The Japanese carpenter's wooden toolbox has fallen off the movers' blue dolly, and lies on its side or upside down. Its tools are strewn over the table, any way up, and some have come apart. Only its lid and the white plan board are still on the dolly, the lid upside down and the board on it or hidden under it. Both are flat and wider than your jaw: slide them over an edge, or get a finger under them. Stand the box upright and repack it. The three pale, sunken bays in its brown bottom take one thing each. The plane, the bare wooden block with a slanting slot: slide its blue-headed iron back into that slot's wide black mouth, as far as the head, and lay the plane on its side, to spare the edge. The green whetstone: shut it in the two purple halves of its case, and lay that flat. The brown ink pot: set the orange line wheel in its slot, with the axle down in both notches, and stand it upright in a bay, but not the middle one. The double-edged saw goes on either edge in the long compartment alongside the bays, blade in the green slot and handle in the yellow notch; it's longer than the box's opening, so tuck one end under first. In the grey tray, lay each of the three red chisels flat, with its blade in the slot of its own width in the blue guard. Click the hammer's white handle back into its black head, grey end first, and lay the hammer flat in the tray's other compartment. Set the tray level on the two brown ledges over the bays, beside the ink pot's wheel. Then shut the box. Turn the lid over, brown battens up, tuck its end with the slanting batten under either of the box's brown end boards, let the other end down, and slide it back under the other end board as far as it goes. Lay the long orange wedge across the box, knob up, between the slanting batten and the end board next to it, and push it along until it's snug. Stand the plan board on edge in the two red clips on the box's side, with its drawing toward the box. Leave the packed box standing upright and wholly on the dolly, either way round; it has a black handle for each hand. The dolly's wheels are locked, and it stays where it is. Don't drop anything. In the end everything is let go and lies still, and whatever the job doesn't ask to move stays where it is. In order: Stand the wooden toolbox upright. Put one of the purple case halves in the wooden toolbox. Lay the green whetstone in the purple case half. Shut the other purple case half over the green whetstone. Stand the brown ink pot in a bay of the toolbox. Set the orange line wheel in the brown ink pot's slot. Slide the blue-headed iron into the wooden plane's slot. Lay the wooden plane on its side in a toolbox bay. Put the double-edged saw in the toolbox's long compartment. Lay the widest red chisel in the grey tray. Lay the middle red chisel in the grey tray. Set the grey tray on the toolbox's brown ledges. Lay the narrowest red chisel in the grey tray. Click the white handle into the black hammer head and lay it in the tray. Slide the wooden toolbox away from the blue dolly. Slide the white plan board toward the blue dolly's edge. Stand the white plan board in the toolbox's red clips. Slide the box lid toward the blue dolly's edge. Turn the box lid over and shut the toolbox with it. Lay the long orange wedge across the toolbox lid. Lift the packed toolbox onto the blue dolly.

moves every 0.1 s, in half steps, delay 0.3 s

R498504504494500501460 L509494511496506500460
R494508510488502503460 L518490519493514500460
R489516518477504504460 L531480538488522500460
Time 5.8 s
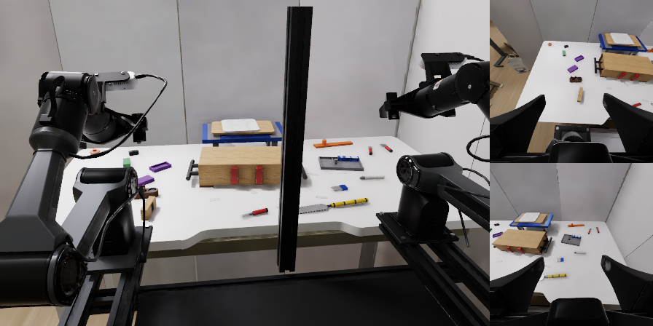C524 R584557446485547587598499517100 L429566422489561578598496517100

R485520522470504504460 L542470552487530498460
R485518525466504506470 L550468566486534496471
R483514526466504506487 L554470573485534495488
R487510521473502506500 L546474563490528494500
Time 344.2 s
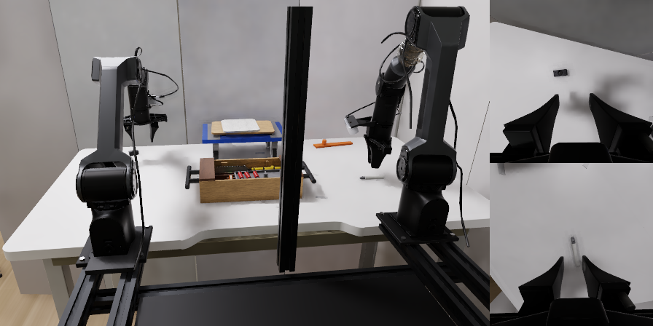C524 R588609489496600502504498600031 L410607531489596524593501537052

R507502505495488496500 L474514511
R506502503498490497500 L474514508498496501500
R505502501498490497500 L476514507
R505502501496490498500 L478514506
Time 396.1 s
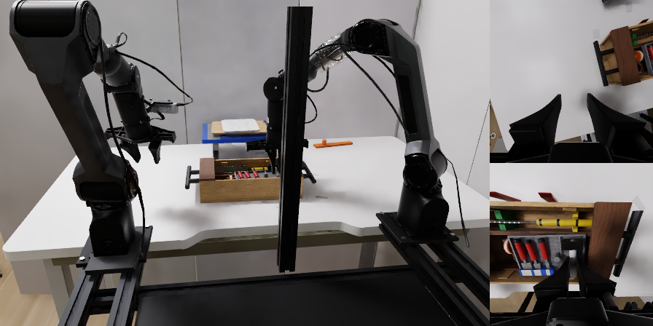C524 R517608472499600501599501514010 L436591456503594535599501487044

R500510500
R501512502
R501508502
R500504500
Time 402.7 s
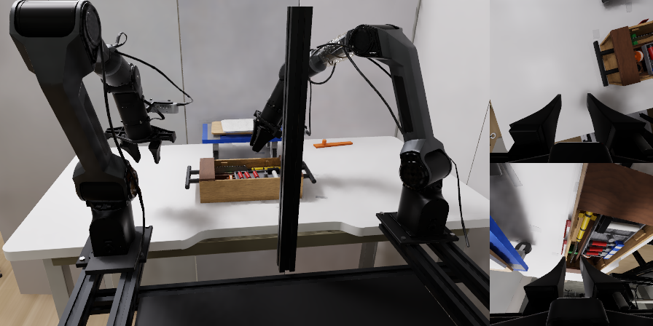C524 R503597489454589493528507404024 L436591456503594535599501487044

R502518511490522503500
R504520507493514500500
R506520503495508499500
R507520500496506498500
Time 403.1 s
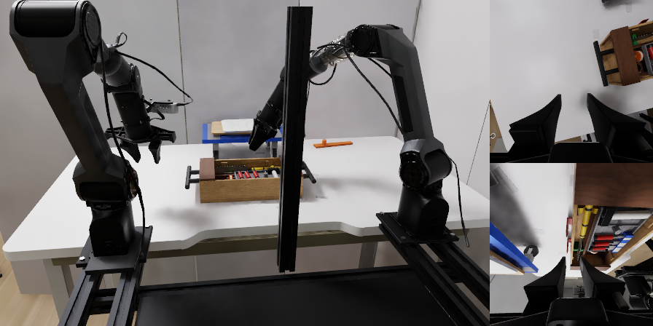C524 R501597491450587496513503401024 L436591456503594535599501487044

R507520500
R507520500
R505516501
R503510501
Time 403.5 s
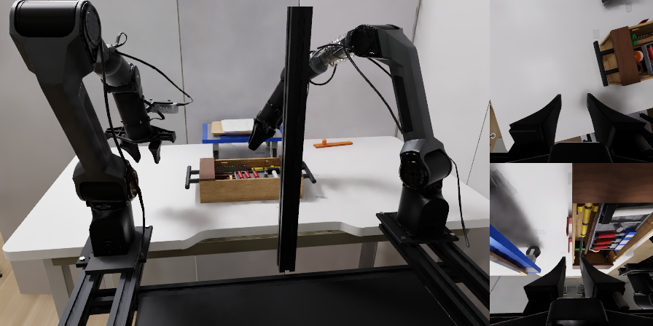C524 R501597491450586497510502401024 L436591456503594535599501487044

R502506499
hold
hold
hold
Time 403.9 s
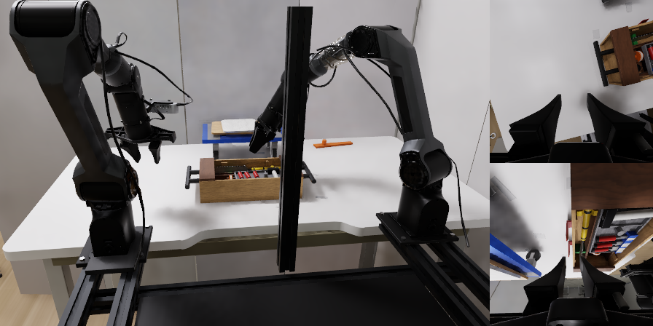C524 R502599491450587497509501400024 L436591456503594535599501487044

hold
R489512497
R481524495500496500500
R478528494
R480520493
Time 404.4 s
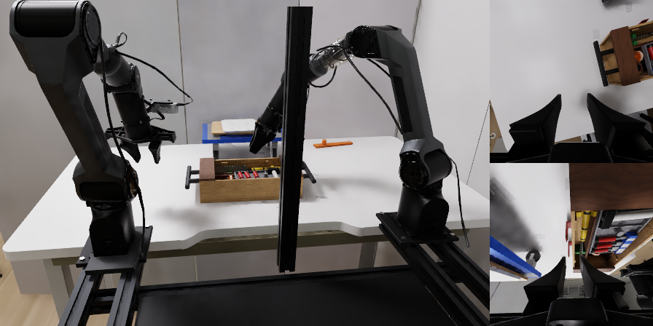C524 R502599491450587497508501400024 L436591456503594535599501487044

R482514497
R483510498
R481512499
R481510499
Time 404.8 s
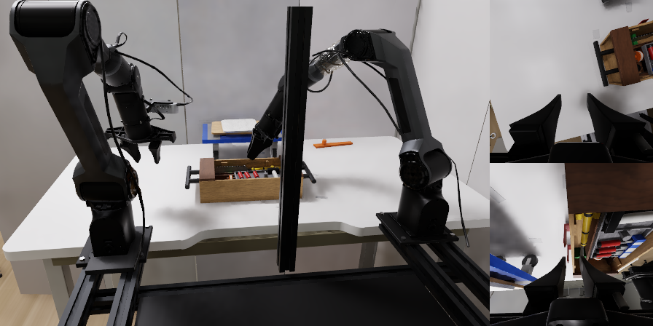C524 R500604491451587496508499400024 L436591456503594535599501487044

R482510501
R482508501
R483504503
R485498502504496502500
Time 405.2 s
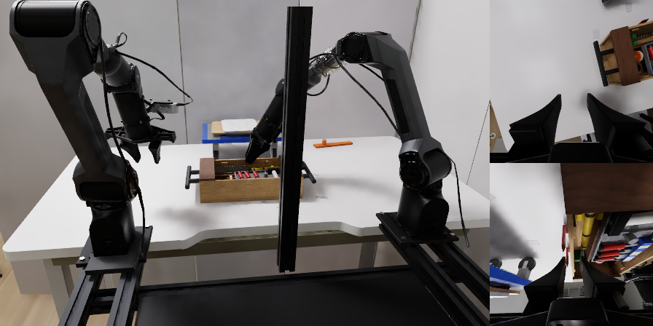C524 R499607490451587495508499400024 L436591456503594535599501487044

R488494503504496502500
R489492504504496502500
R489492504504496502500
R490492503
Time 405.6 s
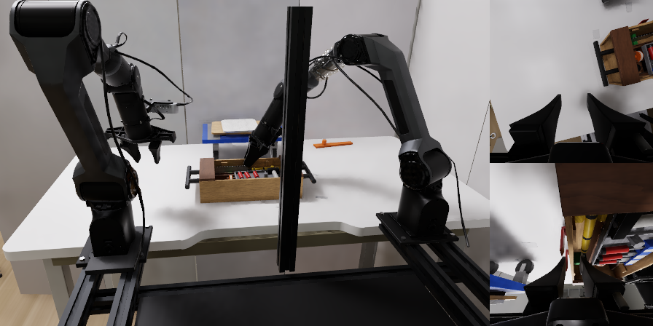C524 R498609490452587495508499400024 L436591456503594535599501487044

R492492502
R496496500
hold
hold
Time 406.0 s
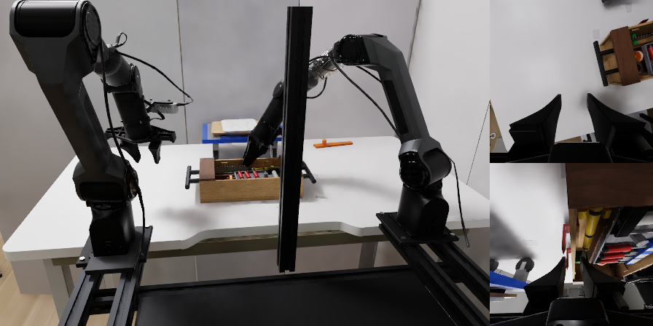C524 R497609490451587496509500400024 L436591456503594535599501487044

R500500500500500500476
R500500500500500500476
R500500500500500500490
R500500500500500500495
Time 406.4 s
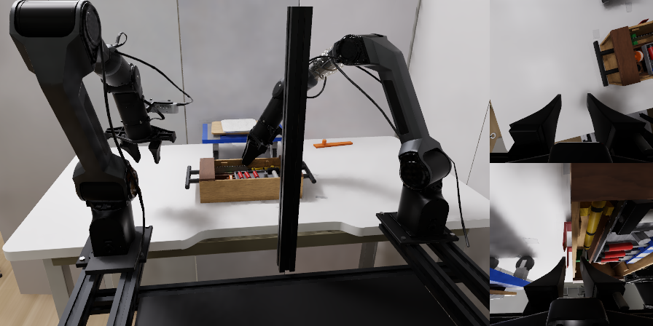C524 R497608490451587496509501400017 L436591456503594535599501487044

R500500500500500500495
R500500500500500500495
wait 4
R502500492
R504500484
R504500470
R505502458
R505502444
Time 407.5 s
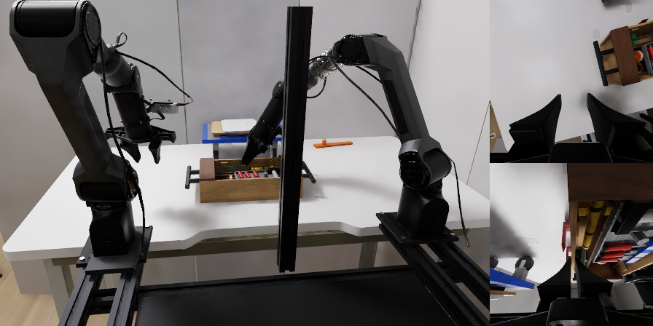C524 R497608490451587496509501400005 L436591456503594535599501487044

R505502437
R505504444497492499495
R505504449497492499495
R505504453499492498495
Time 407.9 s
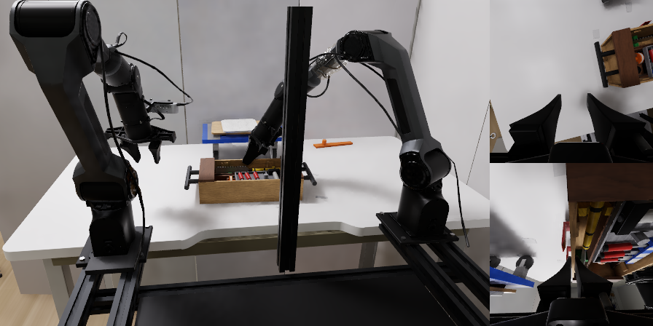C524 R497608487450586499506503400005 L436591456503594535599501487044

R507502457498494497495
R505504458498492497495
R506504459496492498495
R506504459496494498495
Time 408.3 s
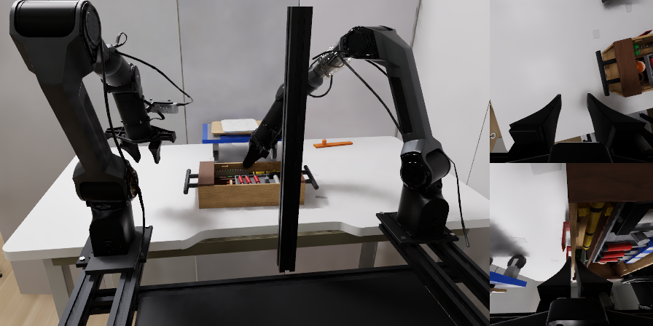C524 R497608482449586499507503400005 L436591456503594535599501487044

R508504458496494498495
R507504461498494497495
R507504468498494497495
R506504474496494498495
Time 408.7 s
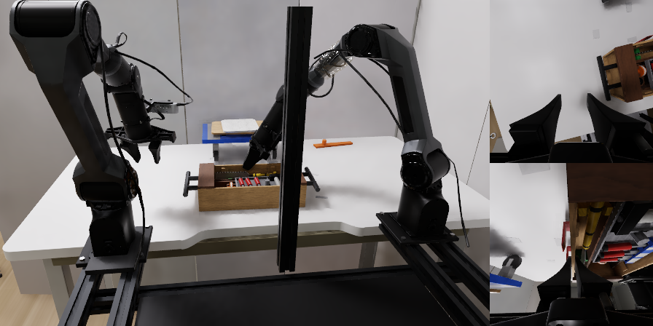C524 R497608479449586498508502400005 L436591456503594535599501487044

R506504478496494498495
R506504478497494499495
R506504478497494499495
R506504478498494497495
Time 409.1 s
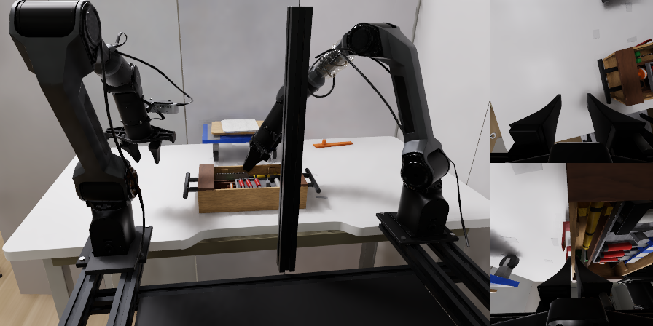C524 R498608477450586498508503400005 L436591456503594535599501487044

R506502483
R505502488
R503500494
R504500495
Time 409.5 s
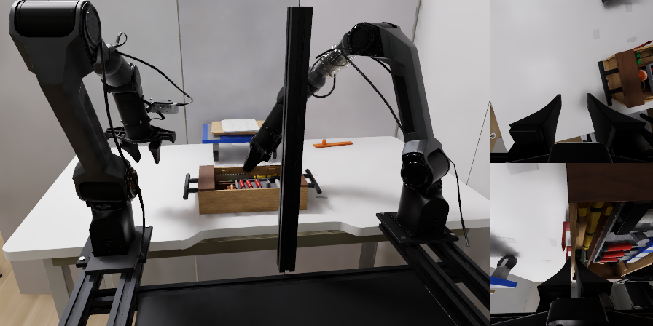C524 R498608476450586497509502400005 L436591456503594535599501487044

R502500496
R502500496
hold
hold
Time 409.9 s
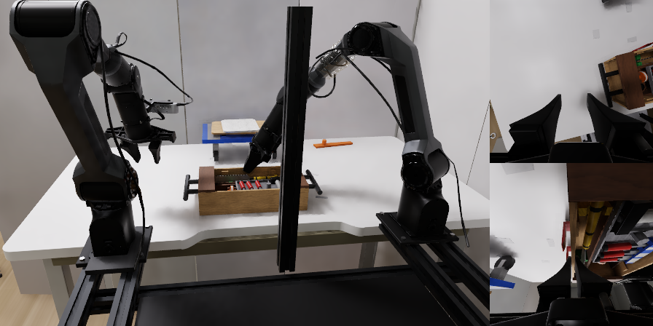C524 R498608475450587497509501400005 L436591456503594535599501487044

hold
R501500502500500500514
R501500502500500500511
R501500502500500500507
R498500508
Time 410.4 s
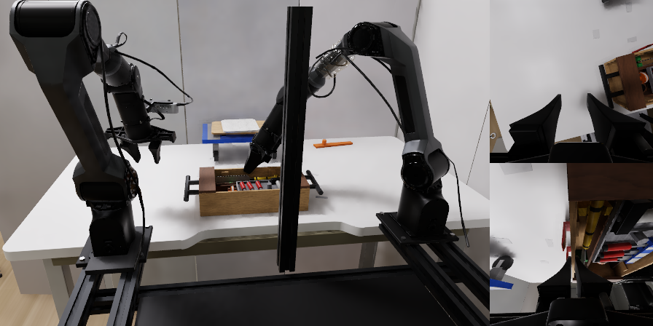C524 R498608474451587496510501401006 L436591456503594535599501487044

R499494510
R498488508
R498476508
R498466508
R497450506
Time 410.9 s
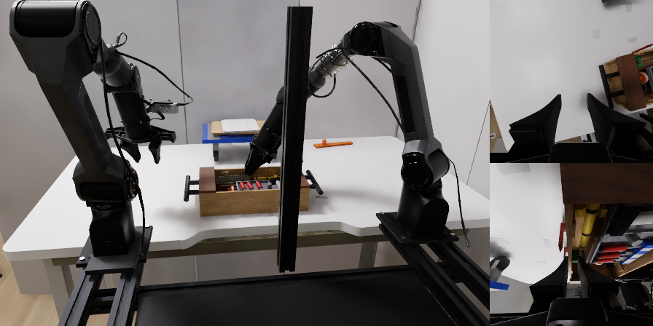C524 R498608473451587494513501401016 L436591456503594535599501487044

R495436507
R493452508
R493472508
R495488507
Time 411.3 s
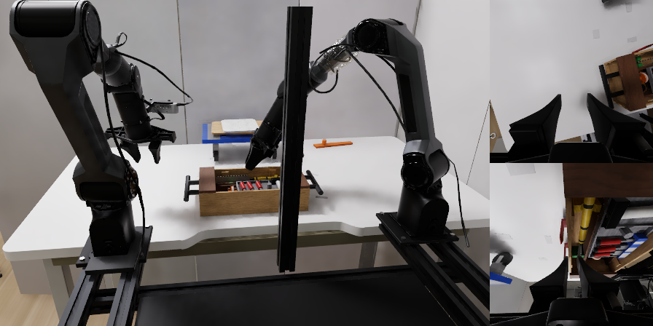C524 R499603473452587494513501401016 L436591456503594535599501487044

R493492508
R493492508
R493492508
R496494505
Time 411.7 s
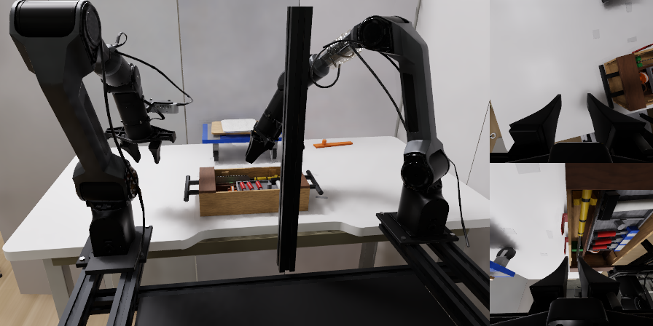C524 R499599473452587494513501401016 L436591456503594535599501487044

R498498504
hold
hold
R504500511503496498540 L505500513500500500532
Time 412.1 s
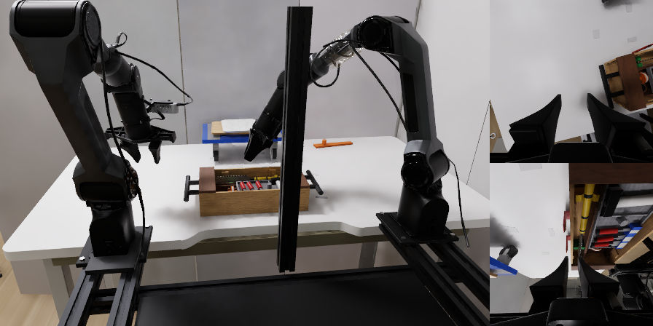C524 R498598474451587495512501401016 L436591456503594535599501487044

R509500523509490495540 L510500524500498500532
R515498538513482490540 L515498542502496499518
R520502546517474486526 L518496559504496500500
R525504555519468482513 L521494571505494501500
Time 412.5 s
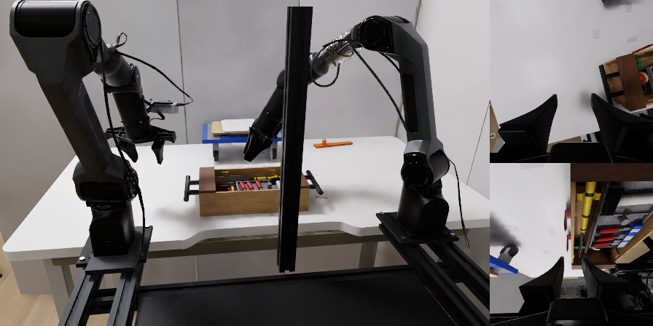C524 R498597475451587496512502401040 L436591456503594534599501487066

R527506558522462478500 L523494579505494501500
R529504562522460478500 L525494583505492501500
R532504563523460475500 L526494584507492500500
R532504563523460475500 L528494583507492500500
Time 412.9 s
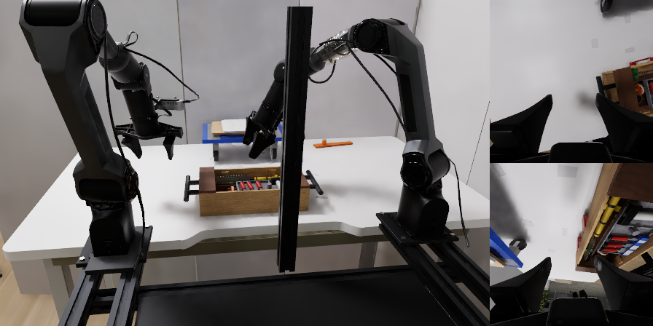C524 R500596483456590499526511404075 L439591464503594535600500490075

R532504563524460477500 L527494582505492501500
R530504564522460478500 L527496582505492501500
R530504564522460478500 L527496582505494501500
R530504564523460475500 L526496580504494500500
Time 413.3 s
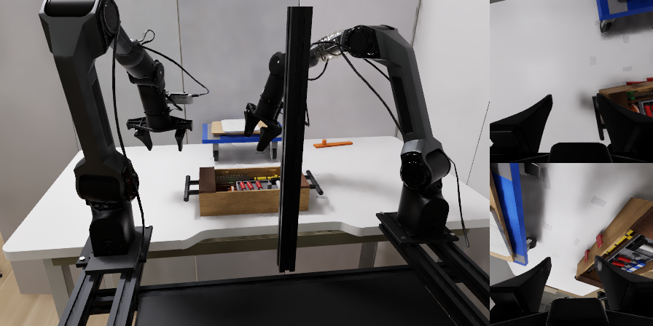C524 R503594494467594503548520415075 L443591477501593537600501495075

R530502564523460475500 L527496579504494500500
R531502565524460477500 L526496577503492501500
R531502565524458477500 L527498574501492502500
R530502568524458477500 L526498573501492502500
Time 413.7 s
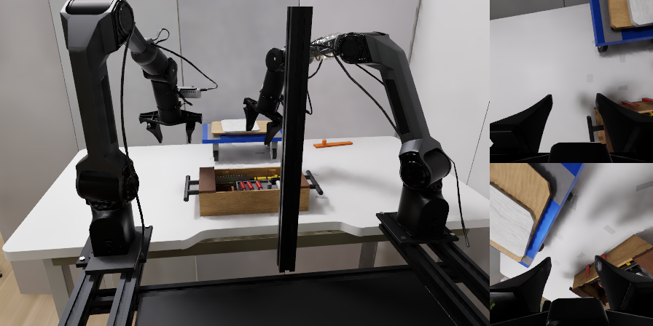C524 R506593504476597510568524431075 L448590490500592540600501499075

R530502568523460475500 L526498573501492502500
R529500566523460475500 L526498573502494503500
R529500566523460475500 L525498571502494503500
R530500568524460477500 L525498571502492503500
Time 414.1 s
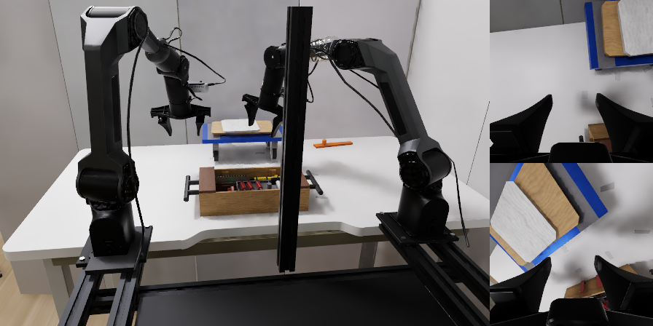C524 R510592515483597519584524451075 L452590503498591542600500504075

R528500569524460477500 L525498571501492502500
R527498570526460478500 L525498571501492502500
R523498568525462479500 L523498568501494502500
R517498553519470484500 L517498546
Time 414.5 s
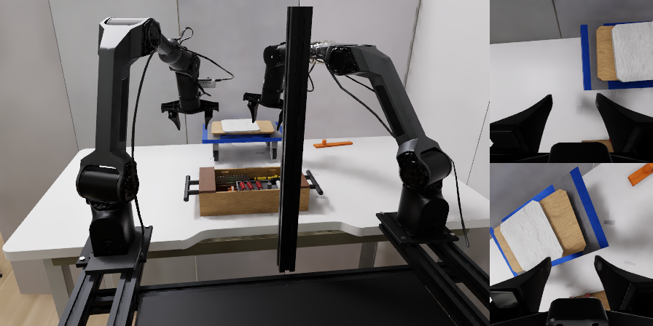C524 R514590526489596527595518474075 L456589516496590543600500508075

R513500546516476488500 L515500538501496502500
R512500541515478489500 L513500534
R511500540515480489500 L513500534501496502500
R509500536513482490500 L512498528
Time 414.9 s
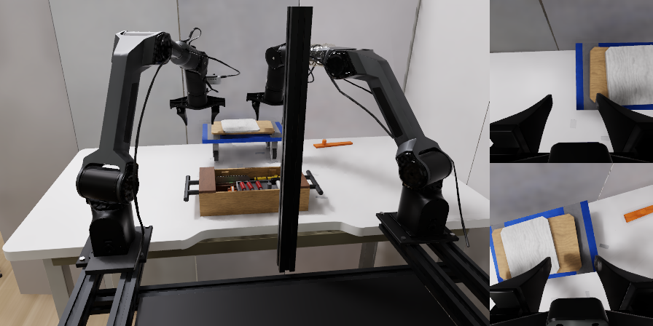C524 R517589534492593536599511494075 L459589526495590544599500511075

R507502528510488494500 L507500517
R507502524509490495500 L505500513499498503500
R506504522507490496500 L505500513
R507504524508488493500 L507498517499496503500
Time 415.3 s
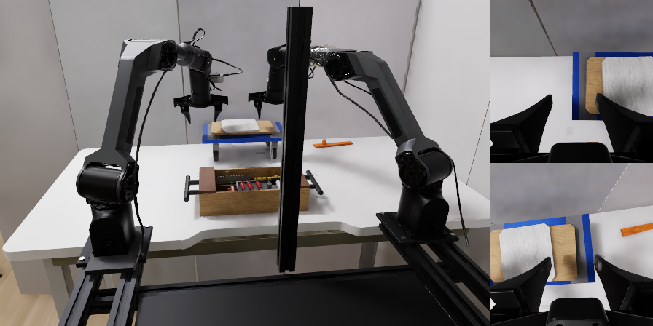C524 R518589539492591541600506504075 L461589532495589545599500513075

R506502527508488493500 L509498516
R506502527509488495500 L509500516
R506502522507492496500 L506500510
R505504516505494497500 L503500505
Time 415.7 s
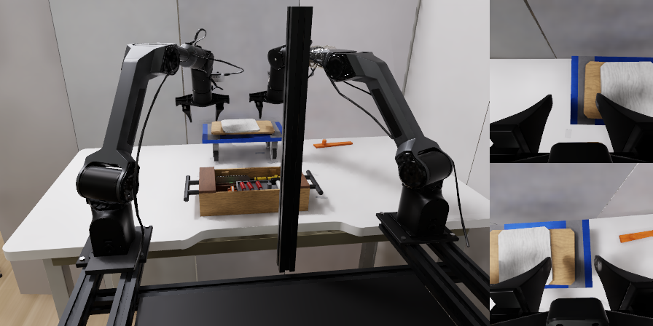C524 R519589541492590543599504509075 L462589534494589545599500514075

R504506511
R503506510
R503506510
R503506510
